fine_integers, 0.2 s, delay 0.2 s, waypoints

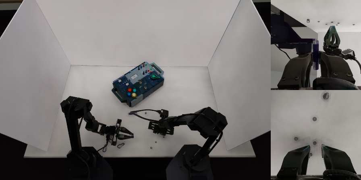R 180 -127 31, 3 12 -99, 27 95 12, 21. L 143 42 109, -18 -95 -26, 98 -18 -2, 12. Camera -127 5 1078, 51 0 -86, -3 -100 -2
17987,-12688,3054,4305,30889,1877,2139,14255,4226,10880,15480,13100,-11996,1165

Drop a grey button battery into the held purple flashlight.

17960,-12739,3034,4285,30895,1871,2140,14149,4240,10642,15434,12978,-11919,0
